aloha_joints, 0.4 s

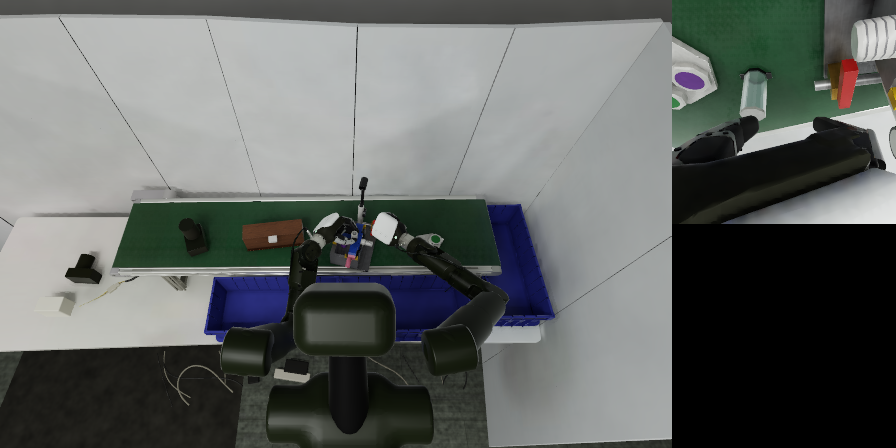R joints -32 -40 51 0 -91 -6 10, 501 -164 99, 56 -26 -79, 43 90 1, 48, tips -7 114 174, -8 181 179, -15 118 112, -34 121 109, -54 124 107. L joints -21 -9 -1 6 51 11 -40, 458 -39 126, -16 -83 -53, 98 -19 1, 23, tips 6 132 166, 8 175 171, 20 125 109, 38 127 108, 58 129 106. Camera -161 9 1270, 51 2 -86, -1 -100 -2
[-0.363, -0.152, -0.015, 0.100, 0.887, 0.190, -0.698, 0.22, 0.006, 0.132, 0.166, 0.008, 0.175, 0.171, 0.020, 0.125, 0.109, 0.038, 0.127, 0.108, 0.058, 0.129, 0.106, -0.567, -0.705, 0.892, -0.007, -1.586, -0.097, 0.174, 0.47, -0.007, 0.114, 0.174, -0.008, 0.181, 0.179, -0.015, 0.118, 0.112, -0.034, 0.121, 0.109, -0.054, 0.124, 0.107]

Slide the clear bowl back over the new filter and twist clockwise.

[-0.363, -0.152, -0.015, 0.100, 0.887, 0.190, -0.698, 0.00, 0.005, 0.131, 0.166, 0.008, 0.174, 0.170, 0.020, 0.125, 0.109, 0.038, 0.127, 0.108, 0.058, 0.129, 0.106, -0.577, -0.720, 0.888, 0.032, -1.574, -0.117, 0.127, 0.55, -0.007, 0.114, 0.174, -0.008, 0.181, 0.179, -0.015, 0.118, 0.112, -0.034, 0.121, 0.109, -0.054, 0.124, 0.107]
